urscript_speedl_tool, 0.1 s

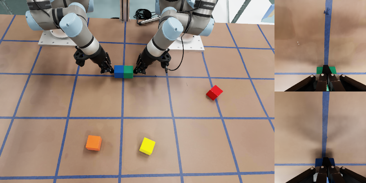R -89 668 501, 42 91 1, -3 0 100, 0. L 34 670 505, -42 91 -2, 3 0 -100, 0. Camera 706, 6 86 50, 100 -6 0

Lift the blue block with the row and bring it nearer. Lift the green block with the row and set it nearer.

speedl(in_tool([0.002, 0.001, 0.005, 0.00, 0.00, 0.00]), a=5) # right
rq_move(255) # right
speedl(in_tool([0.004, -0.001, 0.008, 0.00, 0.00, 0.00]), a=5) # left
rq_move(255) # left
